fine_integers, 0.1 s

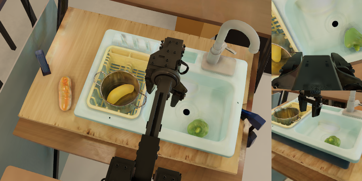R 314 20 106, -17 -1 -99, -27 -96 5, 55. Camera 4 -12 768, 41 13 -90, 30 -95 0
31418,2002,10611,30730,-4231,-2546,5509

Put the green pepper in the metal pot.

31257,-4243,9100,30693,-2367,-5723,5600
